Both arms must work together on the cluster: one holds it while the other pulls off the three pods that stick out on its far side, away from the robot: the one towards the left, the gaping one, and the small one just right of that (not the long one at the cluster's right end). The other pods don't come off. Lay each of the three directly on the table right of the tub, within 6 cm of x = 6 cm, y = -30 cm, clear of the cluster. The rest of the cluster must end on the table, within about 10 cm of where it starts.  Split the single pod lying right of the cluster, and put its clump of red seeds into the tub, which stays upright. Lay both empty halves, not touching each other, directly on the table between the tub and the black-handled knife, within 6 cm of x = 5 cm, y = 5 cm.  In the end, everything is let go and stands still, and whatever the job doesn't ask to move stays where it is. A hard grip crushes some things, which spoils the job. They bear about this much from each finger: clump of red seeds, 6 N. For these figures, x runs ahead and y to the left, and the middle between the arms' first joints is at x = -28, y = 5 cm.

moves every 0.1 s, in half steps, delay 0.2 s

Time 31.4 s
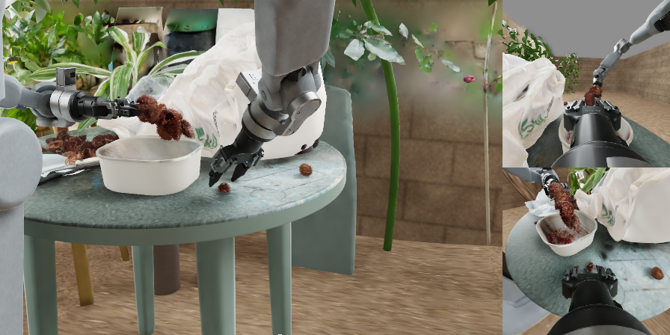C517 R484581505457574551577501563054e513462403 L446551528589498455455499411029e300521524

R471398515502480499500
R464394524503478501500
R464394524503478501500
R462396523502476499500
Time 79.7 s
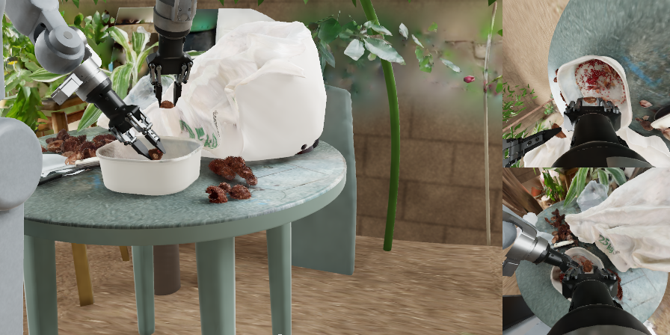C517 R454548529483588544593500537029e516441432 L448575528561579506432549554043e350445547

R506500498 L470462505510516498500
L468468506512518498500e446482505
Re485458518 L455470506518526497500e433482504
Re481446524 L451472512518526497500
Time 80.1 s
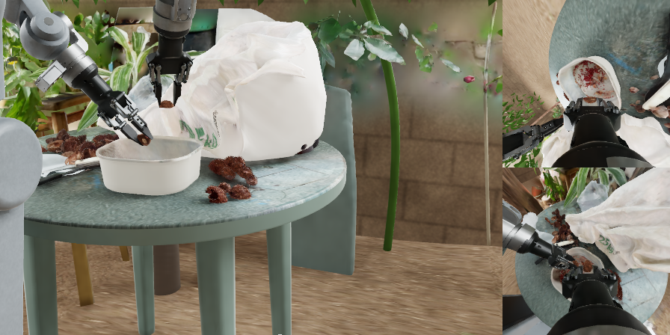C517 R454548529482588544593500537029e515436434 L441568528564577504442544568043e339439548

R506500498 L452480507518528497500
R474508495494494496490 L454490509516524498500
R443516491489488493490e464442597 L460496508515520499500e463490499
R431516492487484494490e454438611 L469496507515518499500e464498501
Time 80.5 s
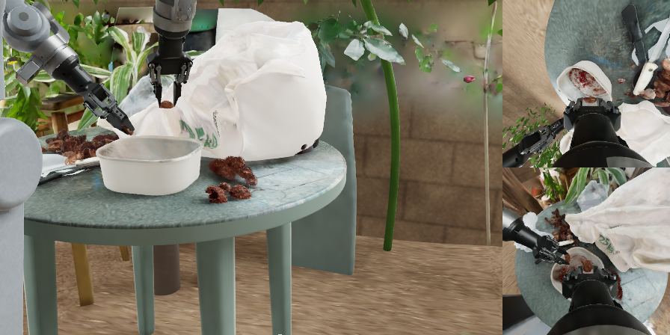C517 R453548529483589542593500538029e512431441 L432563530566575501458535584043e329435548

R436520490486484492490 L467500508512516498500
R438520493488488492490 L466500506512518498500
R440520493491488493490 L467502510515516499500
R440520493492494495490 L469502509515518499500
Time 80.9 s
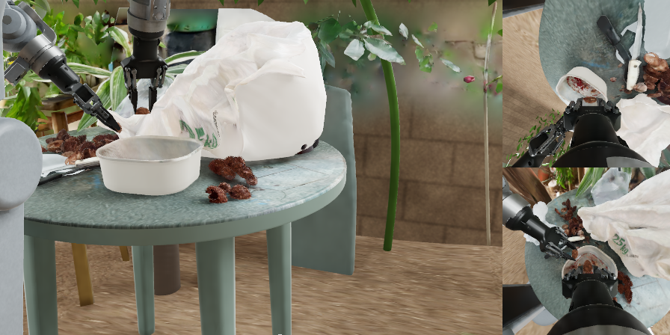C517 R438552526483594531588500547029e505425459 L425563531567574499471527592043e324432547

R440522493492500495490e438480591 L469506507512520498500
R441522492494500496490e436484586 L471508513512516498500
R443526491499506496490 L471514515515516499500
R443528489499514496490 L473520512516518498500
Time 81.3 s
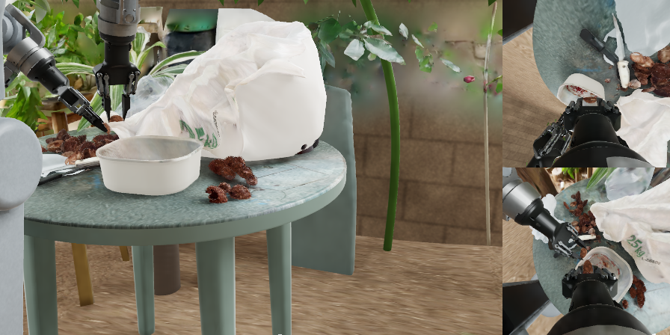C517 R424556524484596525587501550029e496424476 L419564532568573497485519597043e323431547

R442528481497514497490 L474524512514518497500
R446534486502514499490 L478542508512516498500e496534512
R450542487506518500490e461556566 L482558509513516500500e496552517
R456544484504518499490e465566562 L486560507511514500500
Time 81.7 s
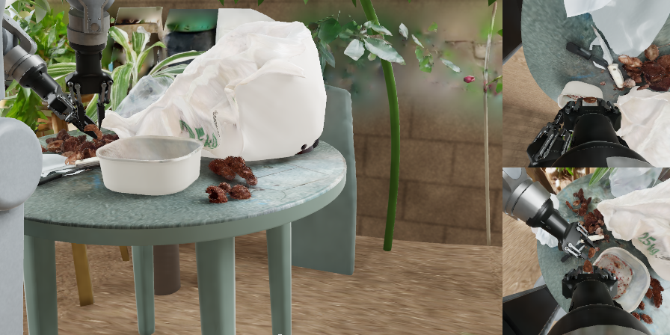C517 R411561522487596526591501540029e487430490 L414570533570572495499508600043e324434548

R465556487507514502490 L492562507510512498500
R481568494513514501490 L495568508508512499500
R496570489513514500490e483588534 L495566508506510500500e490568512
R503546490506508498490e497566514 L500540511506506500500e473550508
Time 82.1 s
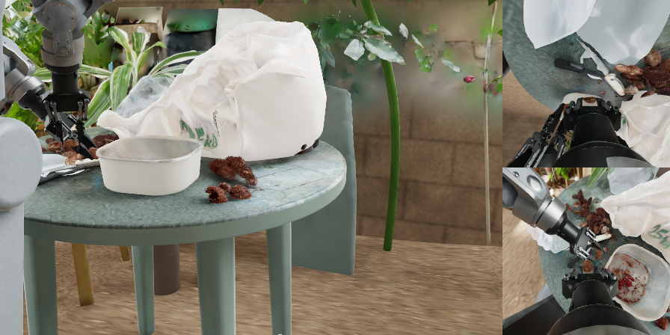C517 R402571521488593534596501530029e483444500 L412583533569572492509502600043e324444550

R505540492504506500490 L500514511
R507536506511506500490 L505498507
R511540494506506498490 L501500504
R509532497506506498490e499546503 L501500504e481508501
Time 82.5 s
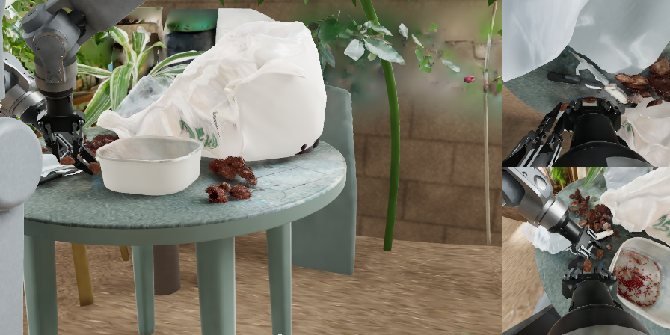C517 R401579520488591540597502525029e482458503 L411588534569572492512500599043e322451552

R511526500506504498490e505544496 Le478510499
R509524497504504499490
R507518502
R508518499503502497490
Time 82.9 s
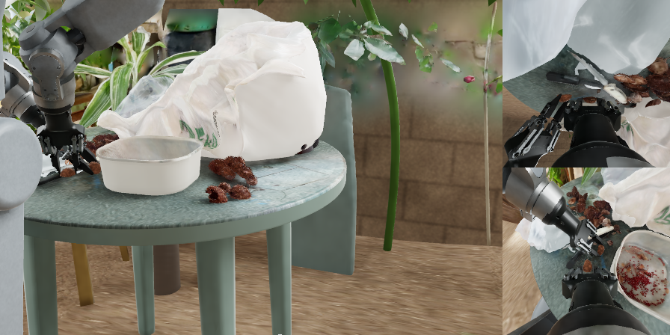C517 R400584519489589544597501522029e483467502 L411588534569572492512499599043e321452552

R507516502e501524497
R508516499504502499490e504528494
R508514499 Le483508500
R508510499 Le485508499
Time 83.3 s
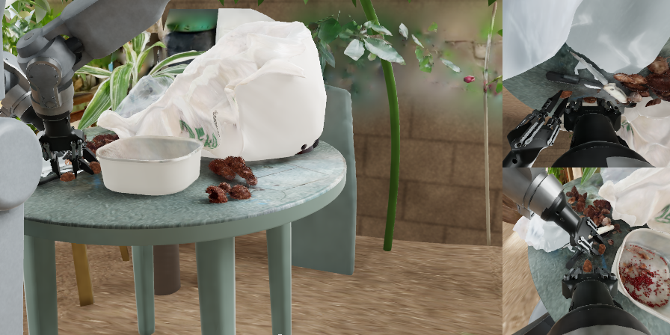C517 R400586519489588546598501521029e483472502 L412588534569572492512499599043e320452552

R509506501
R509504501
R509504501
R509504501
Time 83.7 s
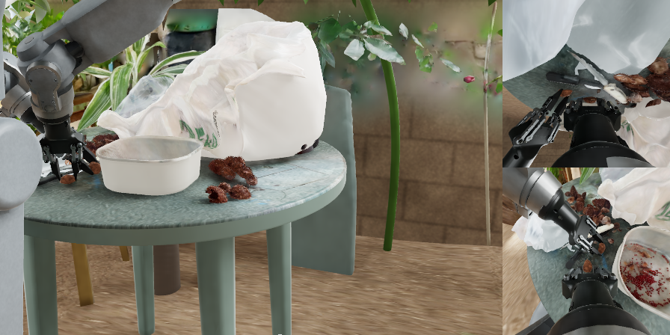C517 R400587519489588546598501521029e484473501 L412588534569572492512499599043e319453552

R509504501
R503502503
hold
hold
hold
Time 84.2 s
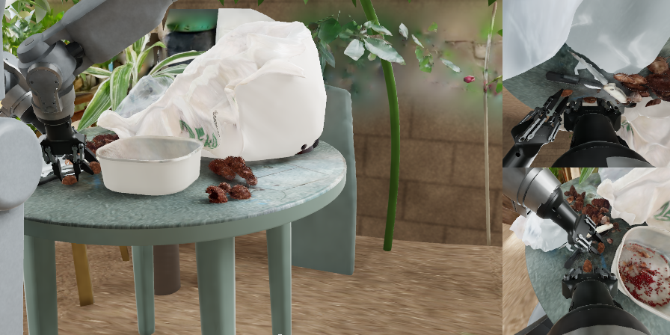C517 R401587519490588546598500521029e483473502 L412588534569572492512499599043e318453552

hold
hold
R500500500500500500514 L500500500500500500518
R500500500500500500514 L500500500500500500518
R500500500500500500511 L500500500500500500513
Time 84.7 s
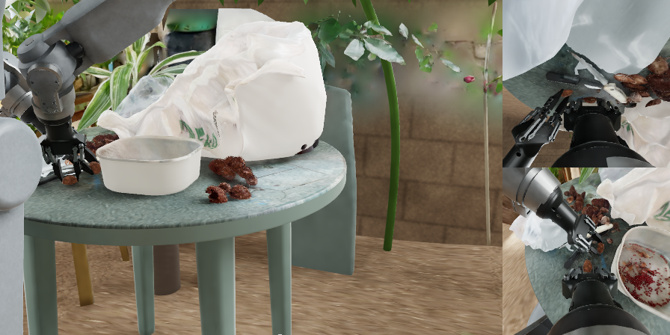C517 R401587519490588546598500521030e483472502 L412588534569572492512499599046e318453552

hold
hold
hold
hold
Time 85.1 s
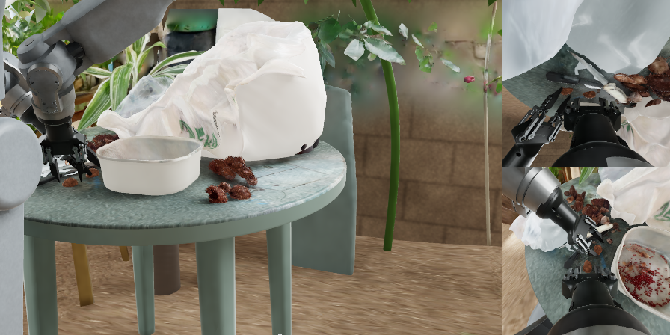C517 R401587519490588546598500521042e483472502 L412588534569572492512499599059e318452551

R500488500 L494486502
R500476500 L488472502
R498460501 L480454503
R500454500e523486483 L472446500
R501438504493500498500e532474477 L460432502
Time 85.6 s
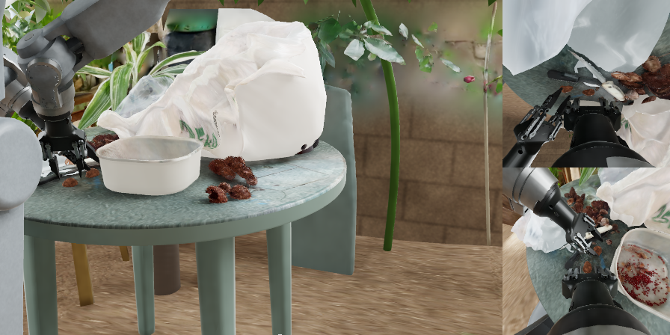C517 R401583519490588546598500520042e484469501 L409583535569572493512499599059e314447550

R502428506484502497500 L449424502
R499414522482500498500 L446420503
R501414525480500497500 L446420503e418436452
R500444523491500499500 L468452501e448466468
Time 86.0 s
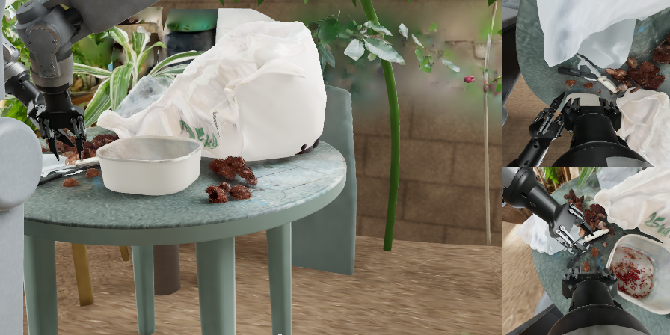C517 R402571519493593535598500520042e488462498 L400568536569572493512499599059e304436545

R499478520e508500493 L493486498
Re507514495 L500500494
hold
hold
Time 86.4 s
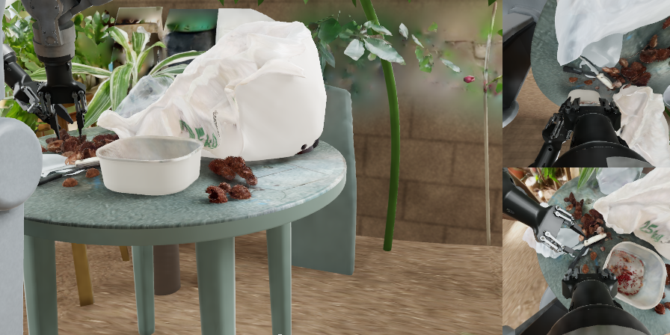C517 R402564522493595531598500520042e490456497 L396562537569572493512499599059e296430540

hold
hold
hold
hold
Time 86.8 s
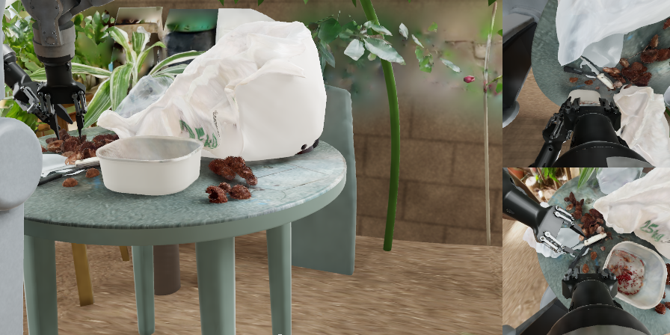C517 R402564522493595531598500520042e490456496 L396562536569572492512499599059e296430540

hold
hold
hold
hold
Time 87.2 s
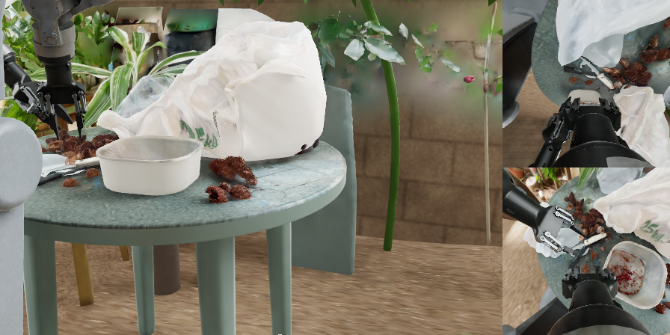C517 R402564522493595531598500520042e490456496 L396562536569572492512499599059e296430540

hold
hold
hold
hold
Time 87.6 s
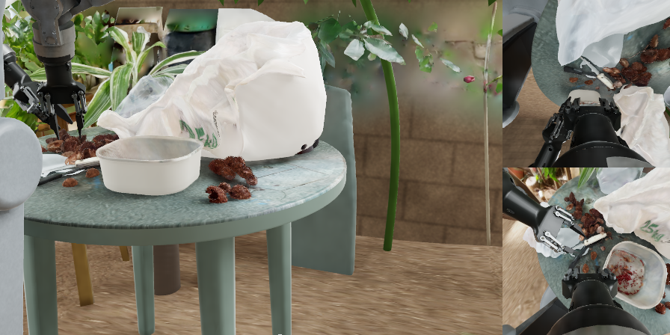C517 R402564522493595531598500520042e490457496 L396562536569572492512499599059e296430540

hold
hold
hold
hold
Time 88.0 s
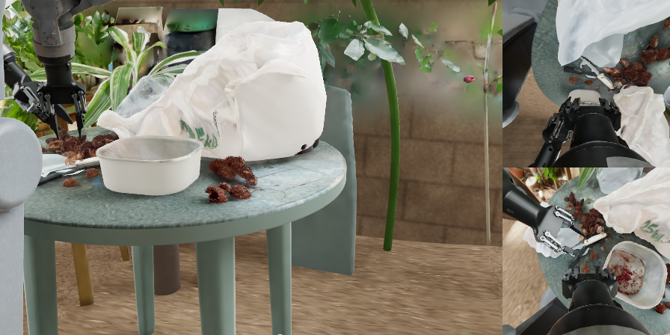C517 R402564522493595531598500520042e490457496 L396562536569572492512499599059e296430540

done
